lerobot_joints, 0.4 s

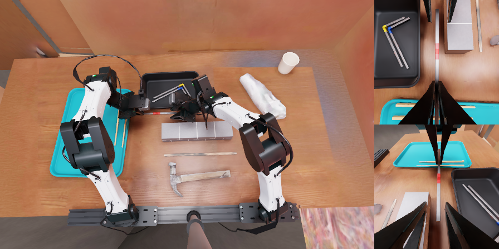R joints 28 125 85 -16 -48 -45, 389 88 92, -1 82 -57, 100 -2 -4, 34. L joints 8 122 96 -69 29 99, 395 222 95, -2 -49 -87, -100 1 1, 7. Camera 30 30 913, 35 0 -94, -3 -100 -1
{"right_j1.pos": 27.9, "right_j2.pos": 124.5, "right_j3.pos": 85.0, "right_j4.pos": -16.3, "right_j5.pos": -47.6, "right_j6.pos": -45.2, "right_grip.pos": 37, "left_j1.pos": 7.9, "left_j2.pos": 122.3, "left_j3.pos": 95.9, "left_j4.pos": -68.6, "left_j5.pos": 28.7, "left_j6.pos": 99.4, "left_grip.pos": 7}

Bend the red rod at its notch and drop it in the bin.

{"right_j1.pos": 27.9, "right_j2.pos": 126.2, "right_j3.pos": 86.4, "right_j4.pos": -14.0, "right_j5.pos": -48.7, "right_j6.pos": -44.6, "right_grip.pos": 38, "left_j1.pos": 7.9, "left_j2.pos": 122.3, "left_j3.pos": 95.9, "left_j4.pos": -68.6, "left_j5.pos": 28.7, "left_j6.pos": 99.4, "left_grip.pos": 0}
